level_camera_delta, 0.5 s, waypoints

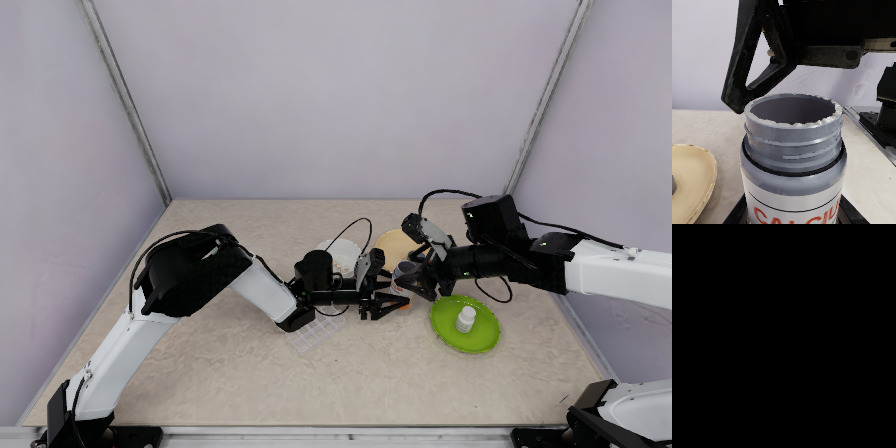R 142 471 436, -70 59 41, -51 0 -86, 74. L 137 540 439, 100 -1 2, 2 -4 -100, 51. Camera 653, 0 63 77, 100 0 0

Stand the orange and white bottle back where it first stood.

R500500500500500500495 L507497496504503498493
